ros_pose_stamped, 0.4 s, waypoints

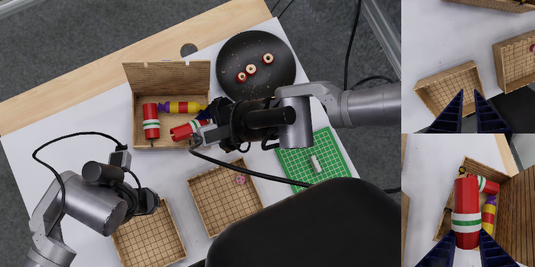R 348 -51 74, 32 62 -72, 94 -14 30, 34. L 229 138 113, -7 -23 -97, -31 -92 24, 20. Camera 171 29 1129, 15 -7 -99, -43 -90 0
right_pose: {position: {x: 0.3484, y: -0.0508, z: 0.0741}, orientation: {x: -0.667, y: -0.645, z: -0.355, w: 0.118}}
right_gripper: {position: 0.0335}
left_pose: {position: {x: 0.2294, y: 0.1381, z: 0.1135}, orientation: {x: 0.980, y: -0.158, z: -0.018, w: 0.118}}
left_gripper: {position: 0.0199}

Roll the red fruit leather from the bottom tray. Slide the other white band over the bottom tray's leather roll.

right_pose: {position: {x: 0.3610, y: -0.0477, z: 0.0376}, orientation: {x: -0.804, y: -0.548, z: -0.189, w: 0.132}}
right_gripper: {position: 0.0209}
left_pose: {position: {x: 0.1736, y: 0.2291, z: 0.0779}, orientation: {x: 0.998, y: -0.049, z: 0.032, w: 0.025}}
left_gripper: {position: 0.0191}
